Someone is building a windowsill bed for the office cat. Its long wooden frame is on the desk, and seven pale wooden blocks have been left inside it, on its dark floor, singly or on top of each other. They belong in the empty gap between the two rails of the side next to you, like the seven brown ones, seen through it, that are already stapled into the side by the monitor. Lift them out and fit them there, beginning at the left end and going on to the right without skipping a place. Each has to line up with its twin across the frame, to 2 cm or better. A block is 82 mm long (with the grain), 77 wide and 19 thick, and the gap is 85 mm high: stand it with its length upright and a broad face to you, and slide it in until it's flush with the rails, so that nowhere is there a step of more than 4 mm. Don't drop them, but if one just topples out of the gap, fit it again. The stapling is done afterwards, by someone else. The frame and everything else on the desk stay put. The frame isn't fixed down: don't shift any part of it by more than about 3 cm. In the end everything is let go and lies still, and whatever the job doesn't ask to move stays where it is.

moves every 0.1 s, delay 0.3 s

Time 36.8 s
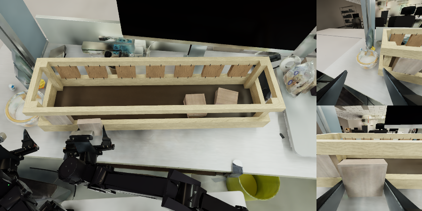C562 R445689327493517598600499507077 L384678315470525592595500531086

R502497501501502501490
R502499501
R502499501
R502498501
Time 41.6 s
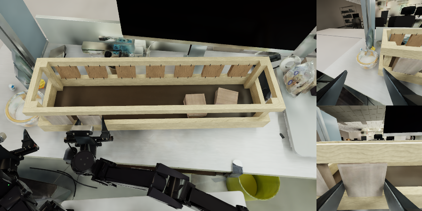C562 R444689337496500600600500504077 L384678315470525592595500531086

hold
R502498500
R501498500
R501498500
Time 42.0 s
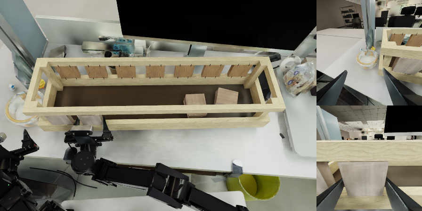C562 R443690337495500600600499505087 L384678315470525592595500531086

R502497494
R503496489
R503493484
R502489483
R509486483497500502500
R515483484494500501500
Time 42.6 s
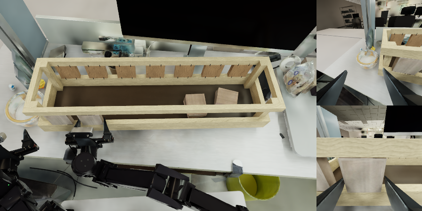C562 R444691334495500600600498505087 L384678315470525592595500531086

R524478488490500501500
R530477492487500500500
R537478495484500499500
R541479496483499498500
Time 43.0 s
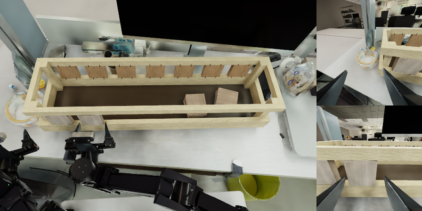C562 R448686329495505600600498505087 L384678315470525592595500531086

R541483500483500498500
R538485502484500498500
R536487502485500498500
R524491500490500499500
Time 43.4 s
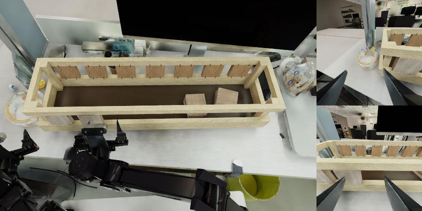C562 R461675327494523597600499507087 L384678315470525592595500531086

R524490503490500499500
R529490506488499498500
R535485508486500499500
R536487512486500499500
